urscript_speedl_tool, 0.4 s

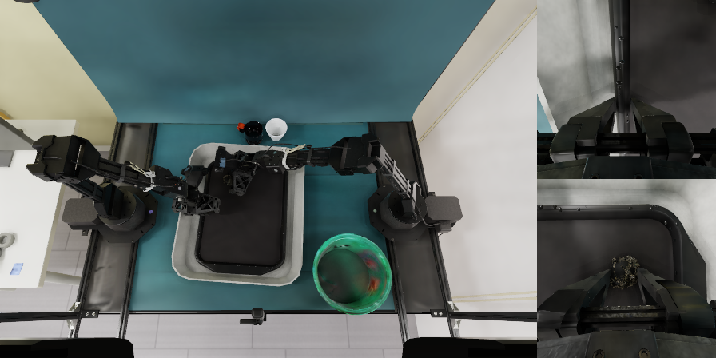R -140 1040 441, -55 83 5, 7 -1 100, 30. L -229 1044 316, 12 99 -1, 99 -12 -5, 16. Camera 1065, 0 92 39, 100 0 0

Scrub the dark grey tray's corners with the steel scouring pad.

speedl(in_tool([0.078, 0.031, 0.040, 0.05, -0.02, -0.04]), a=5) # right
rq_move(255) # right
speedl(in_tool([0.000, 0.000, 0.000, 0.00, 0.00, 0.00]), a=5) # left
rq_move(255) # left
